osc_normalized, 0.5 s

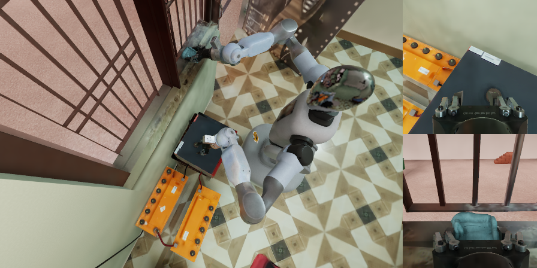R 742 -107 920, 89 1 -46, 1 -100 0, 71. L 466 332 676, 46 23 -86, 44 -90 0, 48. Camera 323 569 1846, 13 -28 -95, -90 -44 0

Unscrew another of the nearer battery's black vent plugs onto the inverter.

[0.172, -0.003, -0.003, -0.005, 0.002, -0.008, -0.66, -0.541, 0.633, -0.037, 0.002, 0.016, -0.265, 0.08]
